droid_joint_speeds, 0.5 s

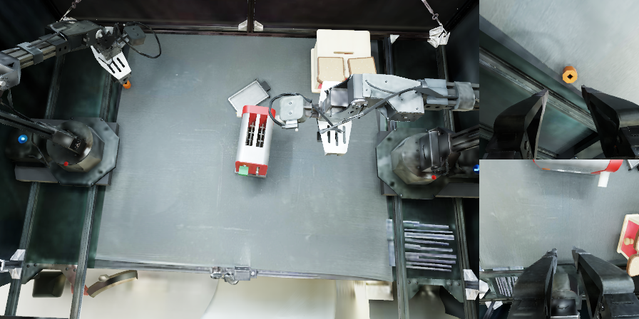R joints -1 -14 11 1 87 0, -2 -170 259, 0 9 -100, 100 -1 0, 17. L joints 68 -9 47 2 50 25, 232 387 57, 2 0 -100, -76 -65 -2, 41. Camera -277 1 1035, 26 2 -97, 4 -100 -1

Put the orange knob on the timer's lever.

[0.00, 0.00, 0.00, 0.00, 0.00, 0.00, 0.73, -0.01, 0.05, 0.02, 0.00, -0.07, -0.82, 0.31]
